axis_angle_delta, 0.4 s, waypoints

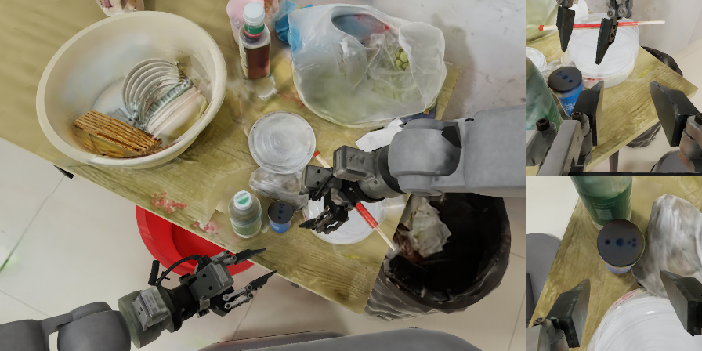R 343 -76 95, 5 48 -88, 99 -13 -1, 62. L 246 4 138, 35 -84 -41, -92 -39 0, 39. Camera 108 23 962, 34 -4 -94, -11 -99 0

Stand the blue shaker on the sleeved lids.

right position: 0.0 0.4 -1.2; rotation: 0.26 -0.18 0.95 5.1; gripper: 6.2
left position: 0.0 0.0 0.0; gripper: 4.0
